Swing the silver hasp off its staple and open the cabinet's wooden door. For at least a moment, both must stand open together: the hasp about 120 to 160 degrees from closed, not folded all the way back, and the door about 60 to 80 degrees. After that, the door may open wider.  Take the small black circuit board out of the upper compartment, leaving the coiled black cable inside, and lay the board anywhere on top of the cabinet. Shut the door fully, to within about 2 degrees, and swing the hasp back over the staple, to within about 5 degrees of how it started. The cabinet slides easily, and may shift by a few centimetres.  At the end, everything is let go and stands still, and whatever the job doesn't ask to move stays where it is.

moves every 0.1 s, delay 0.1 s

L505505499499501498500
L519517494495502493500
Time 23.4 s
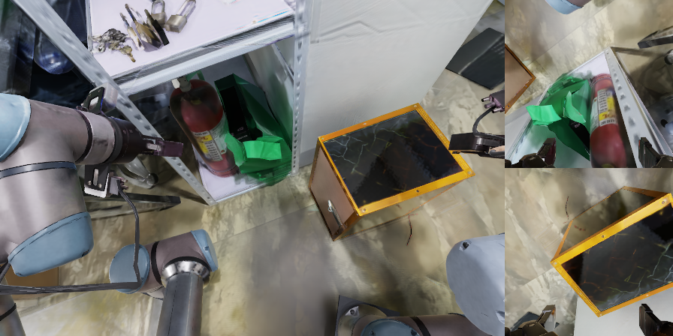C563 R594613307513589545404501527087 L442615323514589544404501527088

L540535486490505485500
L564553474482507475500
L587569459474508466500
L604577440465507459500
L584561448471505467500
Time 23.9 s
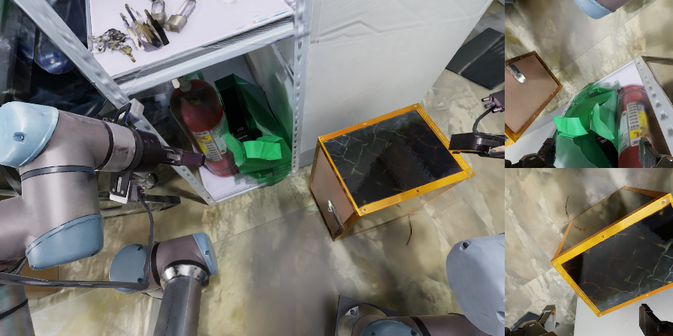C563 R594613307513589545404501527087 L458629316536589528409527531088

L589559434464504465500
L590554421458502464500
L570541434465502471500
L572539423459500470500
L568534416454498470500
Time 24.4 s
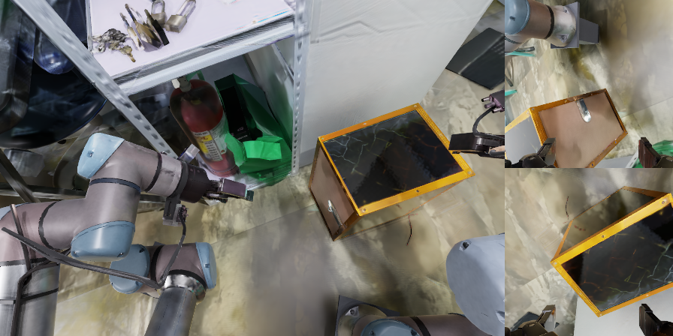C563 R594613307513589545404501527087 L484645296567574494427567515088

L566531410448496471500
L559527411446495473500
L548522419448494478500
L535517434455494483500
L523512452466495488500
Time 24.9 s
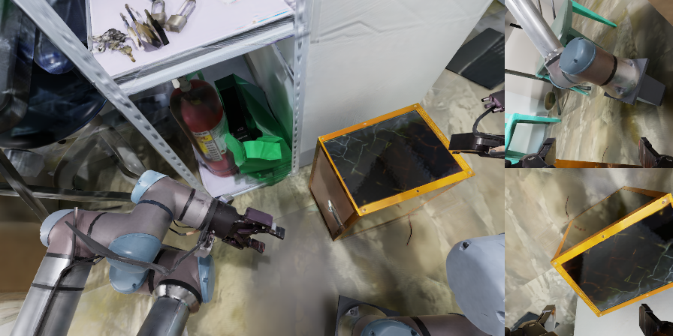C563 R594613307513589545404501527087 L503654268585539465450581469088

L514508470477497493500
L507504483487498496500
L504502491493499498500
L502501496497500499500
L501501498
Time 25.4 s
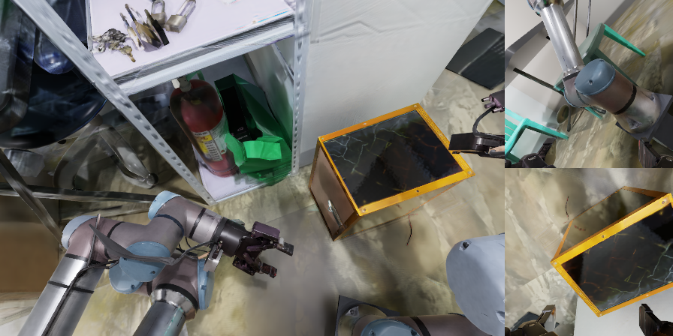C563 R594613307513589545404501527087 L505656263587530462454577456088

hold
hold
hold
L501499501
L504496504500500497500
L509491508501500493500
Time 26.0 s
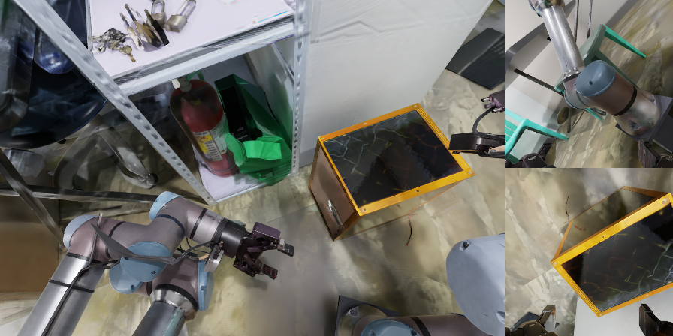C563 R594613307513589545404501527087 L506656262587529461455577456088

L514487513502500488500
L520483520503499484500
L526481527504498480500
L531481535505496477500
L535484542506494475500
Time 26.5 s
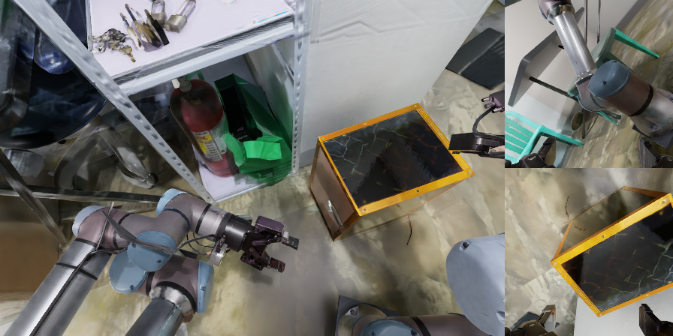C563 R594613307513589545404501527087 L511652267591516462467584457088

L539490549507491474500
L541500555508487474500
L542512559509483476500
L542527562510479479500
L541542562512476483500
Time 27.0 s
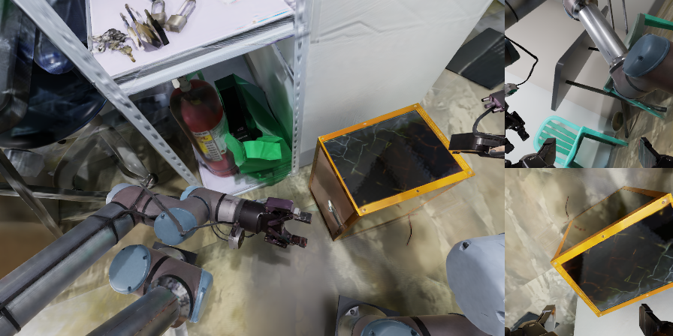C563 R594613307513589545404501527087 L525652285597491476499593462088

L538558560513474488500
L534572556514472493500
L529584550514472498500
L522593543515472503500
L515599535515473507500
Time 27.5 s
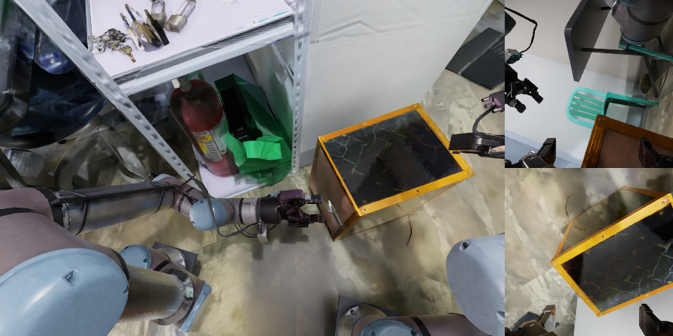C563 R594613307513589545404501527087 L534670300599484500515596476088

L508600527515475511500
L502597520514477513500
L497591513513481514500
L494580508512484513500
L493566505510488512500
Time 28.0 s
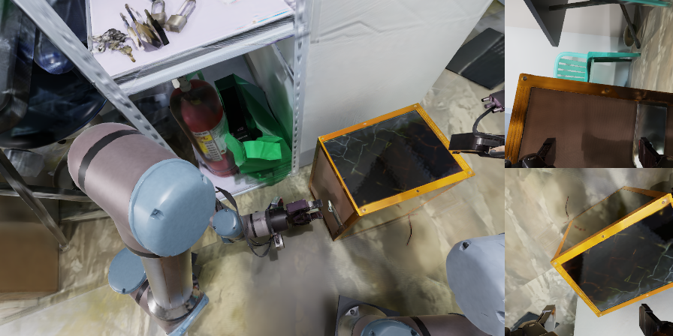C563 R594613307513589545404501527087 L536699306597494522507599493088

L494548503508491509500
L496530502505494506500
L498517501503497503500
L499508501
L500503501
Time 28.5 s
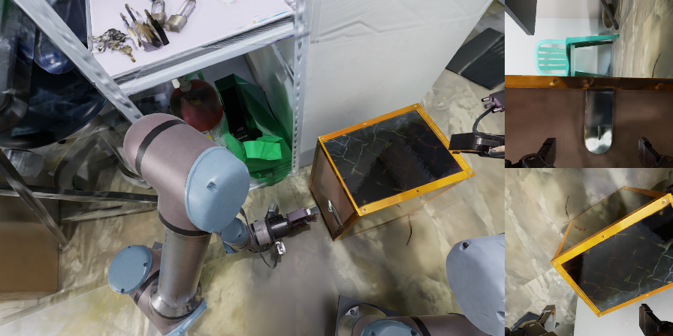C563 R594613307513589545404501527087 L534711307596500529500600499088

hold
hold
hold
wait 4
L502500501500500500467
L505500502500500500467
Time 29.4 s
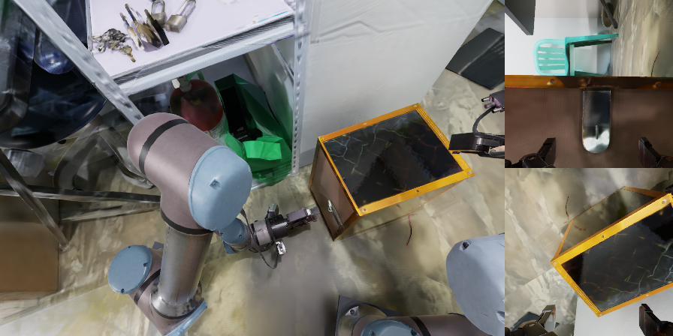C563 R594613307513589545404501527087 L535711307596500529500600500088

L508500503500500500467
L511501503
L512500504500500500477
L510500503500500500491
L510500503
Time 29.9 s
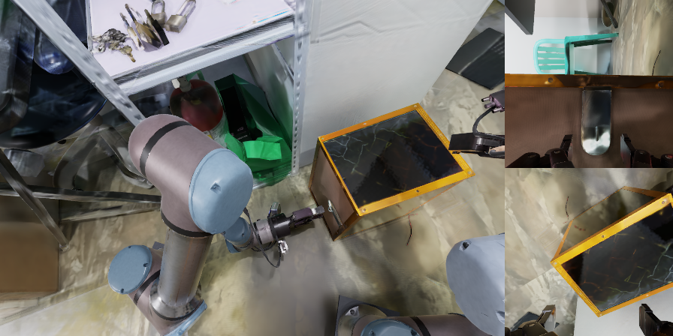C563 R594613307513589545404501527087 L537711308596500529500600500054

L510500503
L510500503
L509500503
L508500502
L507500502
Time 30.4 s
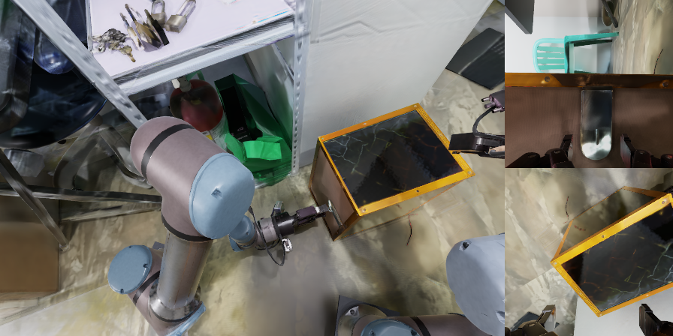C563 R594613307513589545404501527087 L540711309596500529500600500054

L507500502
L507500502
L506500501
L506500501
L505500501
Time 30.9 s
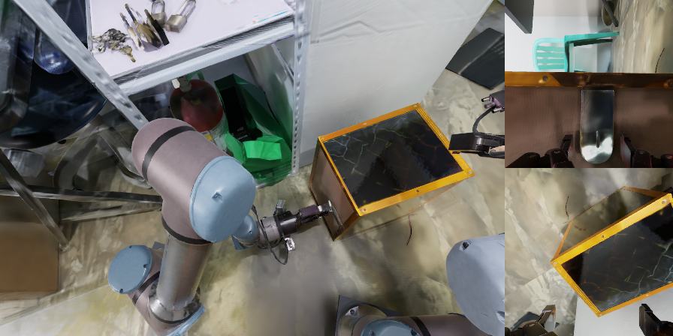C563 R594613307513589545404501527087 L542711310596500529500600500054

L504500501
L504500501
L504501500
L504501500
L504501500
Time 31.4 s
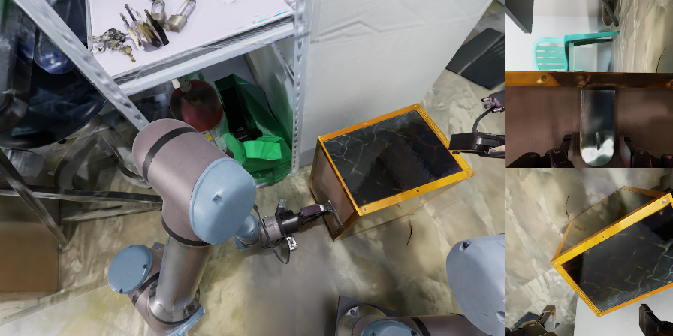C563 R594613307513589545404501527087 L543711310596500529500600500054

L503501500
L503501500
L503501500
L504501500
L504501500
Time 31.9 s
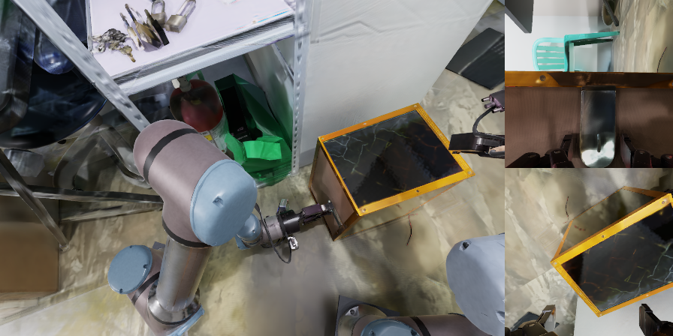C563 R594613307513589545404501527087 L544711311596500529500600500054

L503501500
hold
hold
hold
hold
L500501500500500501460
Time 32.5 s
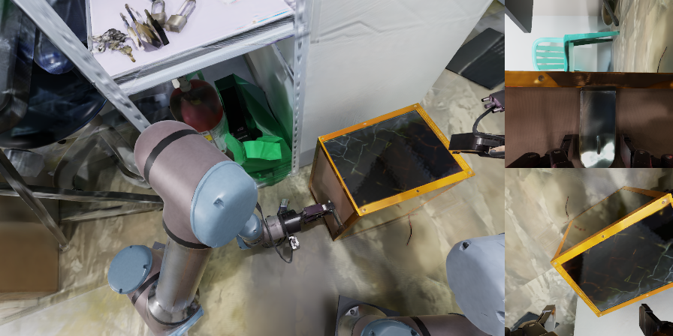C563 R594613307513589545404501527087 L545711311596500529500600500054

L500501500500500501460
L500501500500500500460
hold
hold
L500500500500500500508
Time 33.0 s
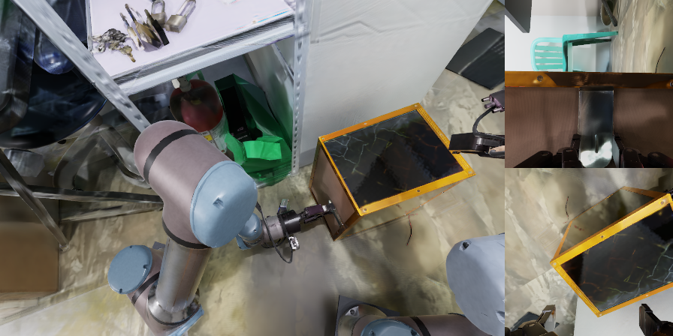C563 R594613307513589545404501527087 L544711311596501529499600500036

L501500500500500500508
L502500501500500500508
L502500501500500500508
L501500500500500500508
hold
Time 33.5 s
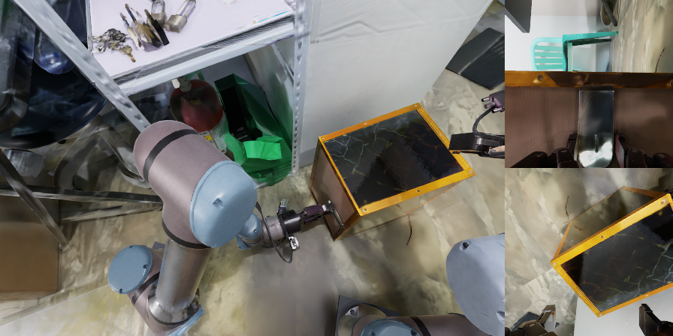C563 R594613307513589545404501527087 L545711311596501529499600500044

hold
hold
L498500499500498500460
L496500498500496500460
L493500497500493500460
L491500496500491499490
